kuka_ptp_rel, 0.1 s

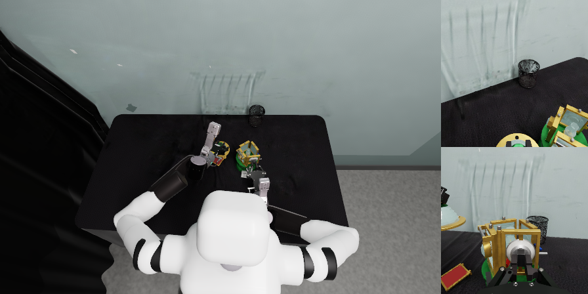R joints 30 39 -87 -96 29 -30 -63, 459 -104 127, 98 17 10, 17 -98 0, 10. L joints -33 35 43 -116 -76 46 48, 512 56 209, 77 -32 -55, -39 -92 0, 20. Camera -100 23 1249, 50 3 -87, 5 -100 0

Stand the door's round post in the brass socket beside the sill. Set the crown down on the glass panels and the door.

R: PTP_REL {A1 0.00, A2 0.27, A3 0.01, A4 -0.26, A5 0.44, A6 0.02, A7 0.57}
R: GRIP(0.0)
L: GRIP(0.0)
